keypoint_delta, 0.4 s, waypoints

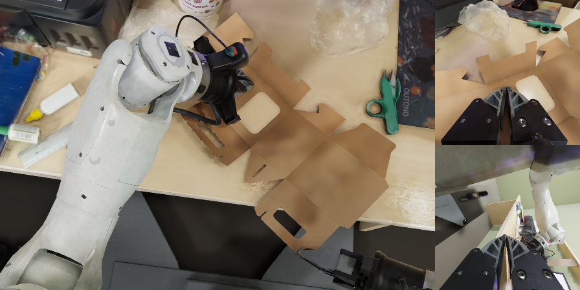R 138 752 22, -90 28 34, -21 -95 24, 1. L 48 797 306, 59 78 22, 35 0 -94, 0. Camera 811, 0 97 24, 100 0 0

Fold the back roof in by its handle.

R495482506503508497504517496 L500502497498502503497502503
